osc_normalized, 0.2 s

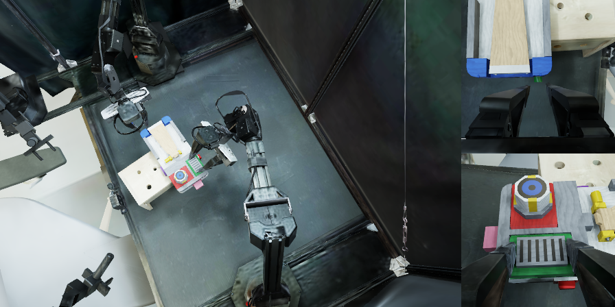R -26 -37 174, -85 -15 -50, -16 99 -2, 43. L -132 162 149, 6 -48 -88, -99 -14 1, 21. Camera -40 -298 1037, 13 27 -95, 90 -44 0

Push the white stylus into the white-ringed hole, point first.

[0.000, 0.000, 0.000, 0.000, 0.000, 0.000, 1.00, -0.006, 0.011, 0.002, 0.000, 0.000, 0.000, 0.29]
